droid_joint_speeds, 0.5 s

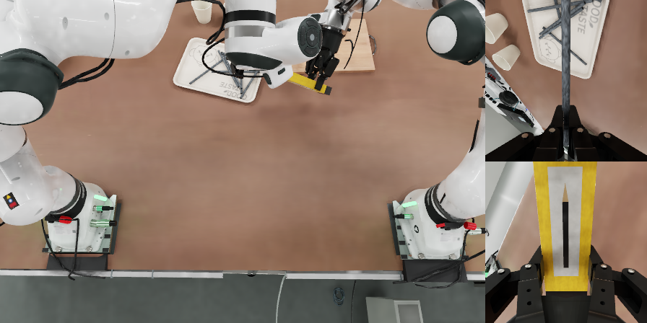R joints 19 44 4 -91 34 84 -97, 385 -187 112, -82 29 -49, 57 44 -70, 45. L joints -56 19 -14 -101 42 98 14, 368 70 275, 46 46 -76, -89 23 -40, 7. Camera -222 21 1028, 35 2 -94, 2 -100 -1

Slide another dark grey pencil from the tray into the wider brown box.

[0.00, 0.00, 0.00, 0.00, 0.00, 0.00, 0.00, 0.94, 0.02, 0.00, -0.03, 0.00, 0.01, 0.00, 0.00, 1.00]
